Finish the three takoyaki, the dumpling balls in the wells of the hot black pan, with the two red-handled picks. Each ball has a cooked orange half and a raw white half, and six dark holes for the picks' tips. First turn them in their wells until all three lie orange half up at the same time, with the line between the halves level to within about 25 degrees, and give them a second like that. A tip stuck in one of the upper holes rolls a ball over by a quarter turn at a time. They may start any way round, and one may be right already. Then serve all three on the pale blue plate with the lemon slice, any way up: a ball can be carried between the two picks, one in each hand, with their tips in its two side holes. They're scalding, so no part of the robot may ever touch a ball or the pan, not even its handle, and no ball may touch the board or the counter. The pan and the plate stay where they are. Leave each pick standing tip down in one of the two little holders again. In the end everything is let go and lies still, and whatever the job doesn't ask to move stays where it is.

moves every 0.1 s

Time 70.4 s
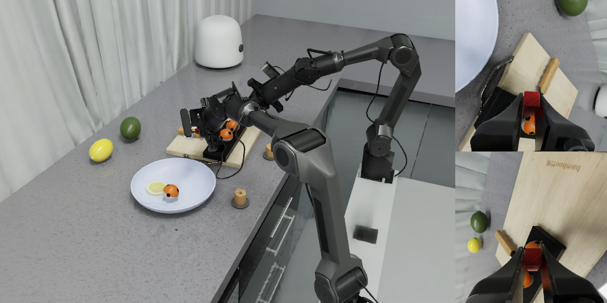C534 R518661552427565520568572512013 L489660517471575560484434574013

hold
hold
hold
R498498498 L502501502
R496497496500499500490 L503502504500501500490
R495498495 L504502505
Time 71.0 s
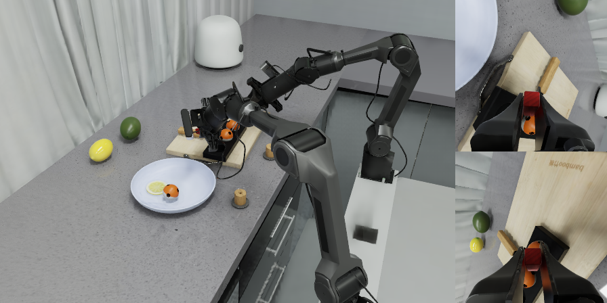C534 R517660552426565520567573512013 L489661518471575560484434574013

R496500496 L503502505500502500490
R498503496500499499490 L502500504
R499503497 L502499504
R499502498 L502497503
L501496503
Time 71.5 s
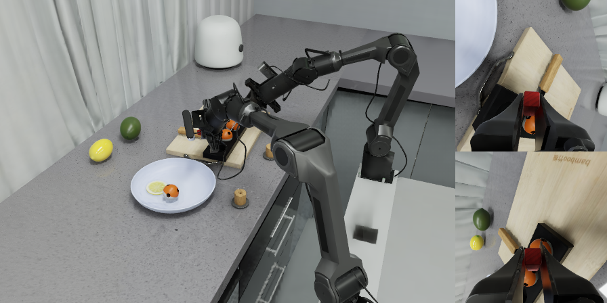C534 R516660551426565519567573513013 L490662519472575560485435575013

L500496502
L500496502
L500496502
L500496502
L500496501
L500497501
L500498501
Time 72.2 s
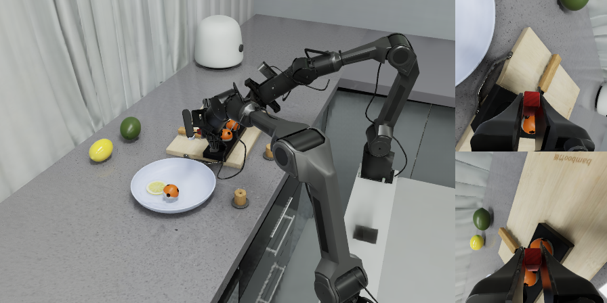C534 R516660550426565519567573513013 L490662519472575560485435574013

hold
hold
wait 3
R499500498500499499490 L501501501
R497501497 L502502502
R497499497 L502500502
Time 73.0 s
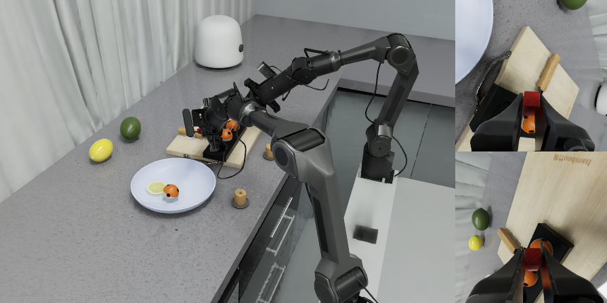C534 R515660550427566519568572513013 L490662519472575560485434574013

R499498498500499501490 L501498501
R500492498500499503490 L500492499501500501490
R501487498500499504490 L500487498
R500482495500498506490 L499484493502499502490
R498477492500497507490 L498481489502499502490
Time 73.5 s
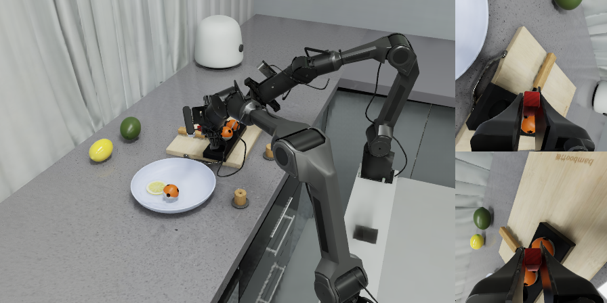C534 R515659550426565519567573514013 L490659520471573562486433573013

R494478486500496507490 L496485482501497501490
R490480482500495506490 L493491477500496500490
R485484475500493505490 L490498469498494498490
R482487471500492504490 L489502463497493498490
R478492467500491503490 L488504458497492497490
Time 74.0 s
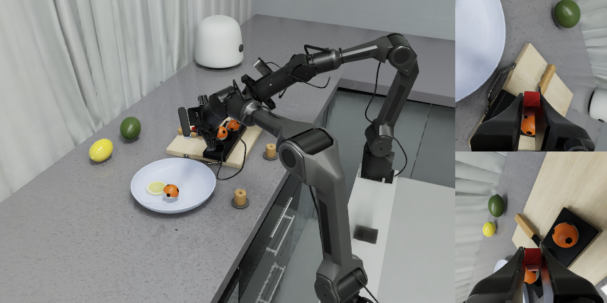C534 R510653541422561512562576520013 L486655510467573560482433572013

R477494464499491503490 L488505455497491497490
R483495474499493502490 L491504467498493498490
R483493474499493503490 L490504467498493498490
R481492470500492503490 L489505464498492498490
R485492475499494503490 L491505469498494498490
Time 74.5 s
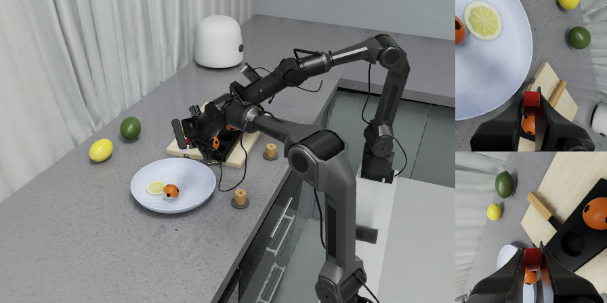C534 R502653529420560503559576526013 L482656495463576554473436572013

R484492471499493503490 L491505467498493498490
R482491468499493504490 L490505463498492498490
R485491475499494504490 L492506470498493498490
R485490472499494504490 L491507467498492498490
R483488468499493505490 L490508463498491497490
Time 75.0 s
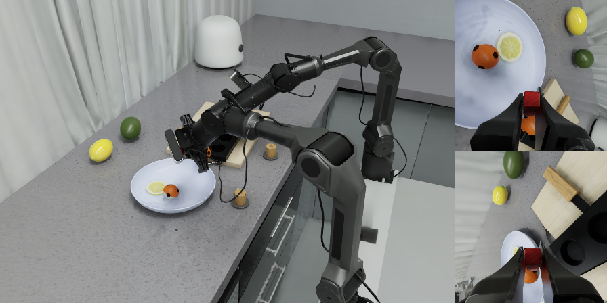C534 R496653519420560497556577531013 L478655484459576550467437570013

R486487475499495505490 L492508469498493497490
R486487472498494505490 L492507468498492498490
R484486469498494505490 L492509464498491497490
R483488470499494505490 L492513464498491496490
R485492471498494504490 L491516466497491496490
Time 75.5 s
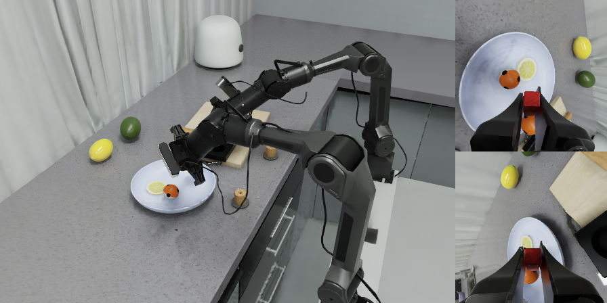C534 R488654506419558489552578535013 L474655469454577544457438566013

R488498477499496502490 L493521474496493495490
R490501481499496502490 L494526480496494494490
R492504487499498501490 L496530486496496493490
R494506491500498500490 L496534490495497492490
R496501494 L496533494495498492490
